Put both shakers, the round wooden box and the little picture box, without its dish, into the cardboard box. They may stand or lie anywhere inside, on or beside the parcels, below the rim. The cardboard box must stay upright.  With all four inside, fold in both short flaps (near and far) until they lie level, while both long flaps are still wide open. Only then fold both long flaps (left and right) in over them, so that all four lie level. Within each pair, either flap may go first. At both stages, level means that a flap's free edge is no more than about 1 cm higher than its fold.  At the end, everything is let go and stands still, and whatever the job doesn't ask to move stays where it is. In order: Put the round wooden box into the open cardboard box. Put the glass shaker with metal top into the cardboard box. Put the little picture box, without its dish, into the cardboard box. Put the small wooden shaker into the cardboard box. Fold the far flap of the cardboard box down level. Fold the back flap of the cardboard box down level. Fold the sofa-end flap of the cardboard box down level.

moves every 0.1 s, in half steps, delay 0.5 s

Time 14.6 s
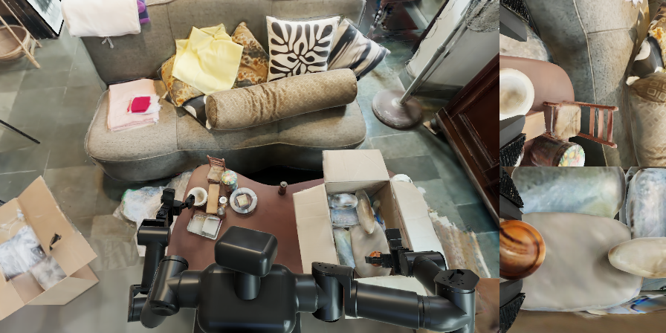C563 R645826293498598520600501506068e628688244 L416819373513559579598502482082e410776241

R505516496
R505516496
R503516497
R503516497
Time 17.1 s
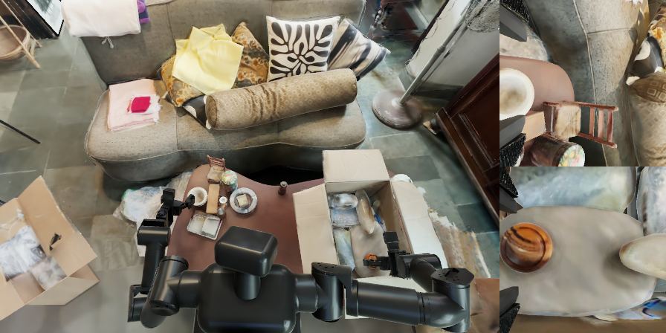C563 R646826291499598519600500505083e628687244 L416819373513559579598502482082e410776241

R457422550511490502477
R448448543509494501477
R436464539507494502480
R460474526504496500489
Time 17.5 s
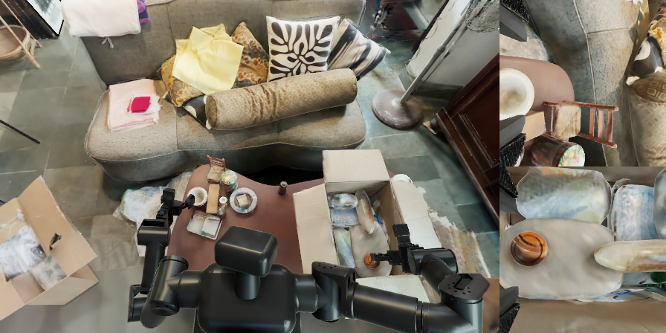C563 R646803297497597525600500509083e621674238 L416819373513559579598502482082e410776241

R454484526504496500500
R442488528
R425488534505496502500
R450490525505496502500
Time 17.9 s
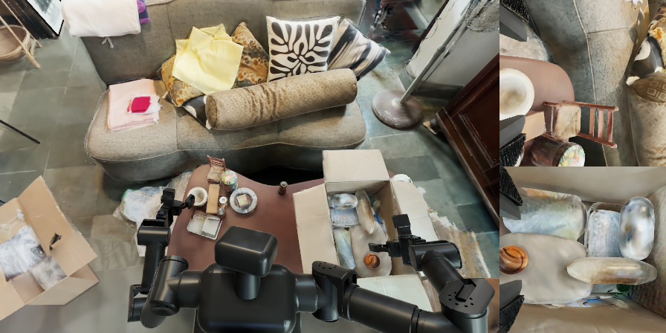C563 R636791305495595531599500514062e617667234 L416819373513559579598502482082e410776241

R448494522
R440494527503496501500
R425496533504494500500
R450496521
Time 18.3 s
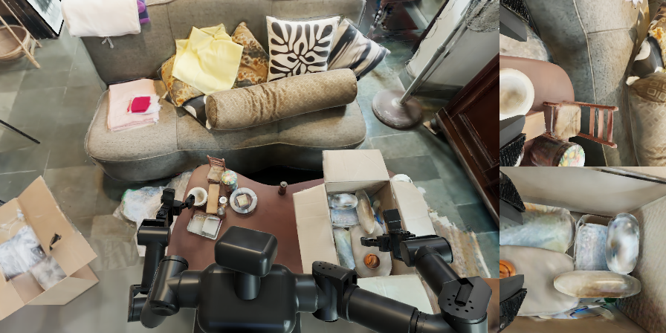C563 R626789310495594534599500515060e616666234 L416819373513559579598502482082e410776241

R446496520503496501500
R439496525503496501500
R423496529503494503500
R449496519
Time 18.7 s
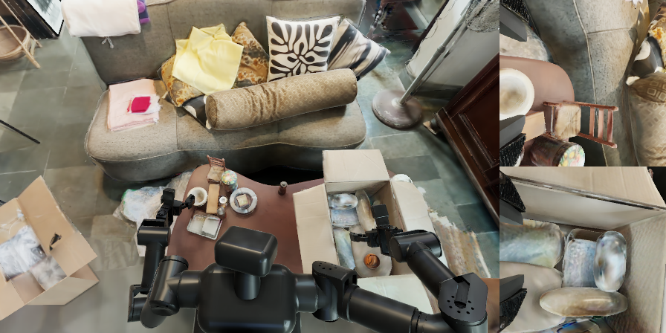C563 R615788315494593536599500517060e617667235 L416819373513559579598502482082e410776241

R449498519503496501500
R440502522504498500500
R421504523503496503500
R446500516
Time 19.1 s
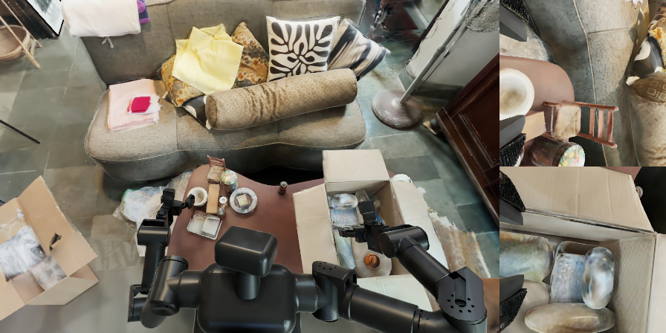C563 R604787320493592538598500519060e619669237 L416819373513559579598502482082e410776241

R449504517503494501500
R439508521504494500500
R420512519503492503500e522542543
R447506513503494503500e514526531
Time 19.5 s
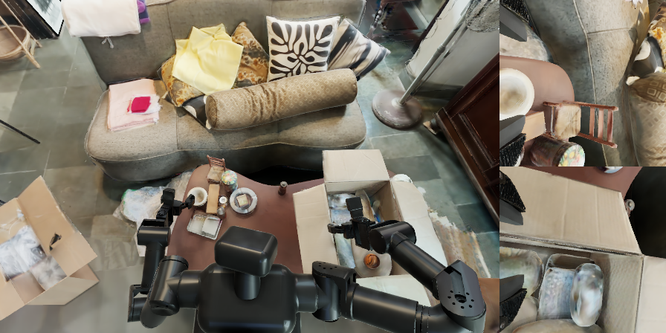C563 R593788324492591540598500520060e622673241 L416819373513559579598502482082e410776241

R449510513503492503500
R440514516503492501500
R423518516503490503500
R447512511503494503500
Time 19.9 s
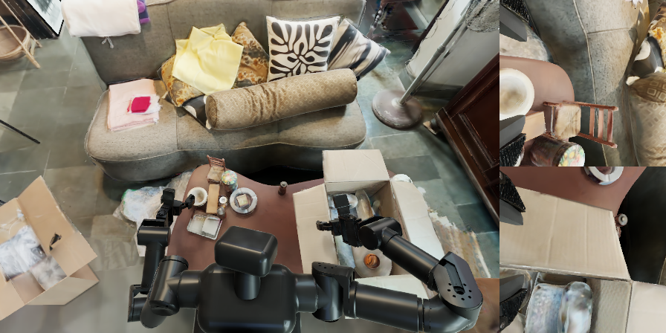C563 R582789328490591541597500523060e626680247 L416819373513559579598502482082e410776241

R450514510503494503500
R443518513503492501500
R428522514503490503500
R452514514503494503500
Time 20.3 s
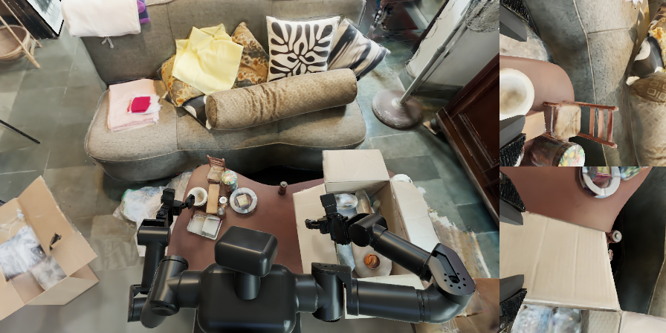C563 R570792331487589543596500528060e629691254 L416819373513559579598502482082e410776241

R453514511503494503500
R446518516504494500500
R429522516504492505500
R451516512501494504500
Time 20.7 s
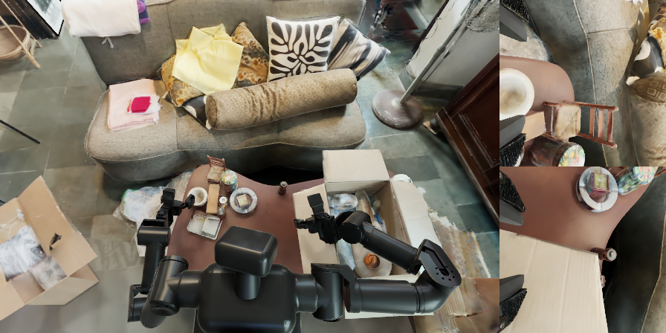C563 R559796333484588544594501533060e631709260 L416819373513559579598502482082e410776241

R455518511503494501500
R444522515504492500500
R430526512503490503500
R455516511501494502500
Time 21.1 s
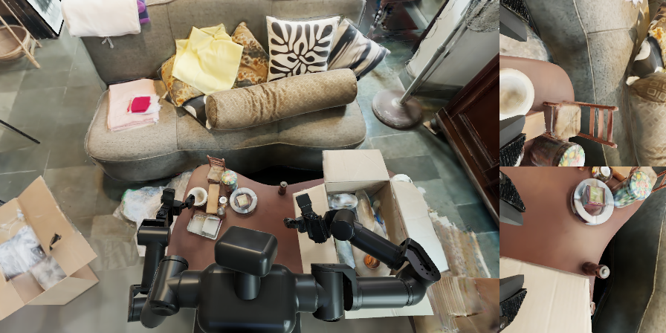C563 R547800336480587546593502537060e628728265 L416819373513559579598502482082e410776241

R456518508501494502500e466550517
R445524512504492500500e456558519
R431530509503492503500
R455522506501494502500
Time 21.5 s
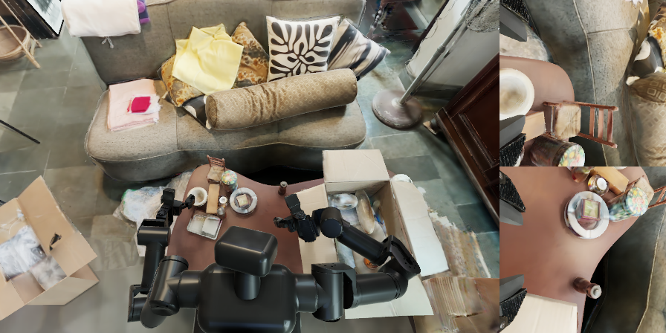C563 R536804338477585547591502542060e621742270 L416819373513559579598502482082e410776241

R458520507503494501500
R447526511505492502500
R429532505503488503500
R456522504503492501500
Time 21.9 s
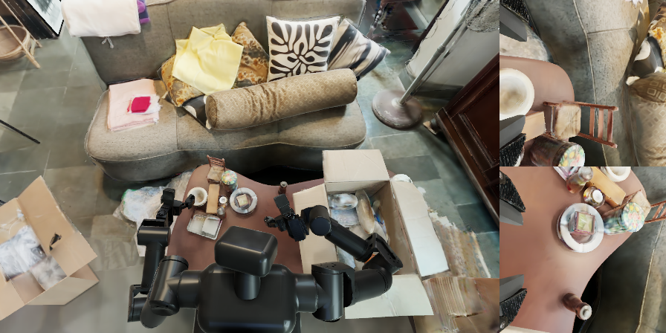C563 R525809340474584547589502546060e613753275 L416819373513559579598502482082e410776241

R455522504503492501500
R447530507503492501500
R433534504501490504500
R456524504503492501500
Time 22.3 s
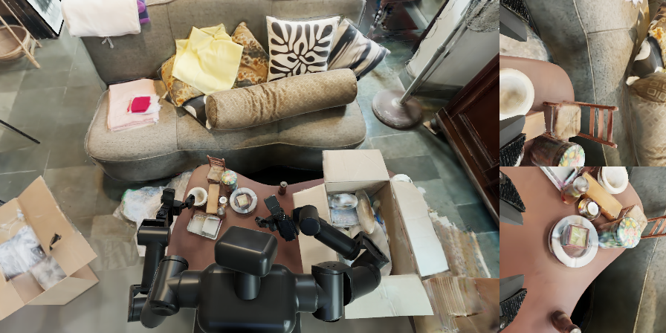C563 R515814342470582548586502551060e606759278 L416819373513559579598502482082e410776241

R456524504503492501500e465522503
R445530508505492502500e457526505
R435536503503490503500
R457528499501494502500
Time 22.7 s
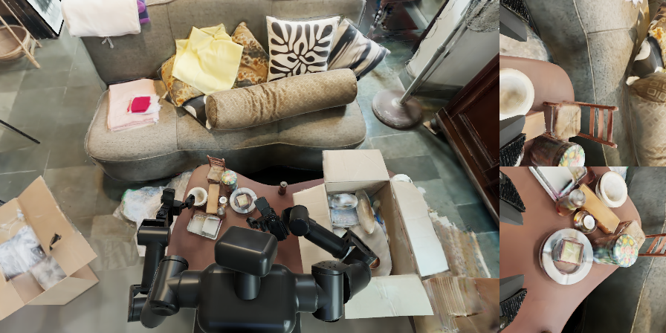C563 R504819343466581548583502556060e598765280 L416819373513559579598502482082e410776241

R456524504501494502500
R446530510503492501500
R436532507504490500500
R457524505503492501500
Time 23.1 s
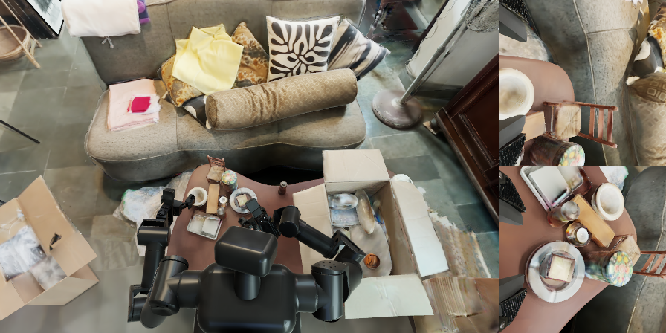C563 R493825344462578549580501561060e591769282 L416819373513559579598502482082e410776241

R465520503503494501500
R469518508503496501500e474508504
R467518502501494502500
R477516502
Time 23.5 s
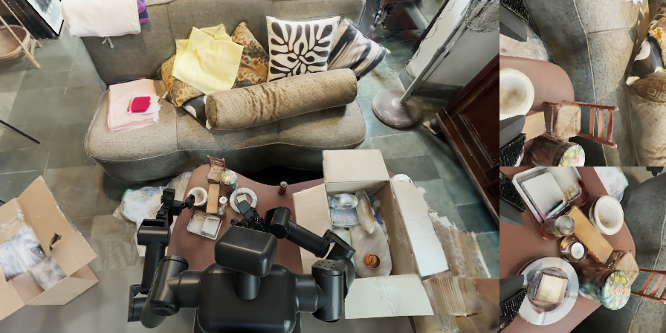C563 R483830345458577548576501565060e584771284 L416819373513559579598502482082e410776241

R482514503502498499500
R482508504
R486508503500498500500
R487506505500496500500
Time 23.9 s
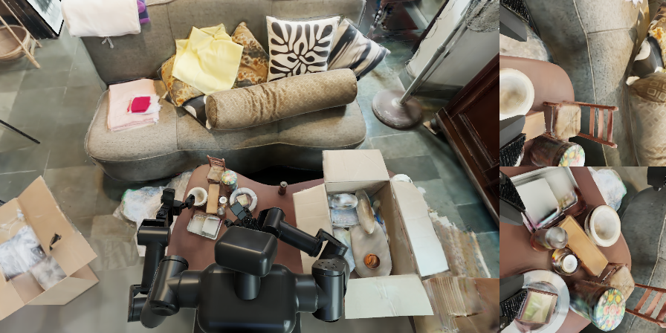C563 R476833346455575548573501568060e579773286 L416819373513559579598502482082e410776241

R488504507
R489506504503498501500
R491504504
R496502501
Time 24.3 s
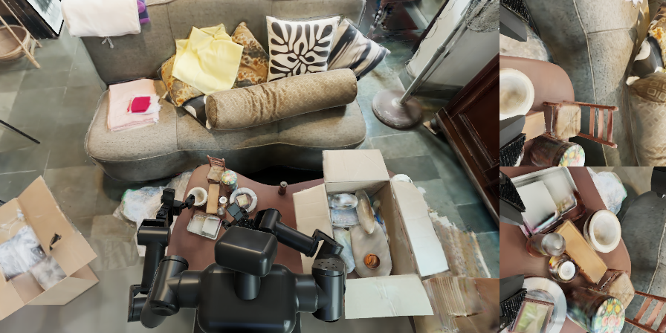C563 R472836346454575547573501569060e576773286 L416819373513559579598502482082e410776241

hold
hold
hold
R487520516
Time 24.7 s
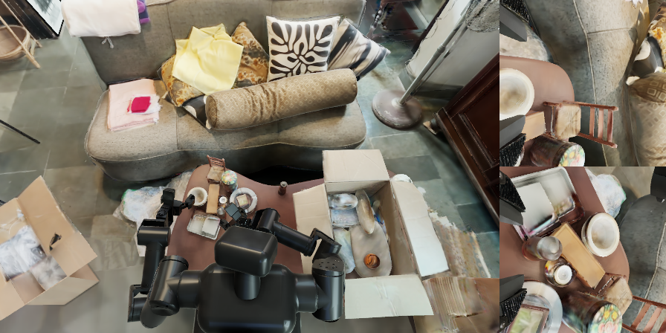C563 R470837347453575547571500570060e574773287 L416819373513559579598502482082e410776241

R474540527
R470554533
R470558535
R481542524
R481542524
R474550533
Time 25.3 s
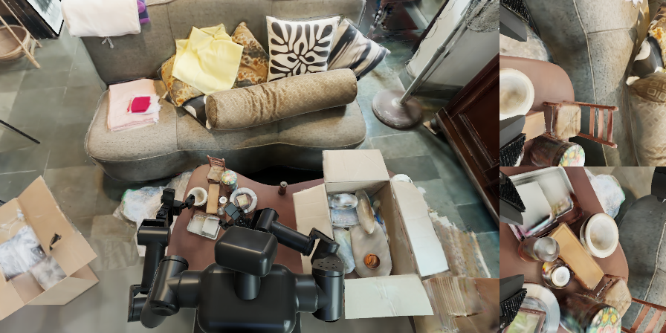C563 R467840349453574547571501570060e571774288 L416819373513559579598502482082e410776241

R482534522
R497524514
R494518513
R493512509502500499465
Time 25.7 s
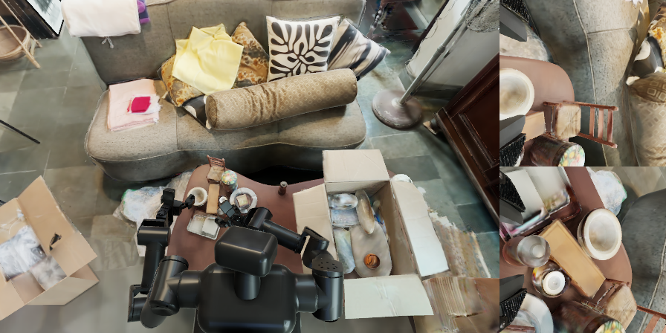C563 R461850355453574547571501570060e562774290 L416819373513559579598502482082e410776241

R500506504502500499465e499494509
R503502501500500500471e504494509
R503500501499500498485
R503500501500500500485
